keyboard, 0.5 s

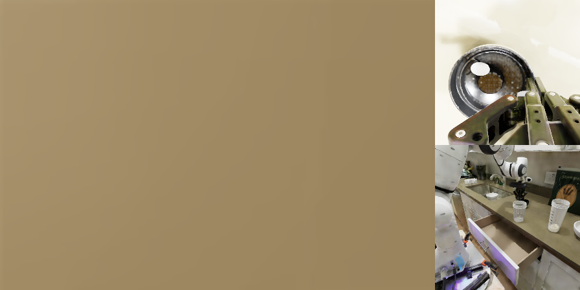R 191 636 1437, -1 100 1, -83 -2 55, 5. Camera 882, 0 44 90, 100 0 0

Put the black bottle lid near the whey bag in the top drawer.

> x5
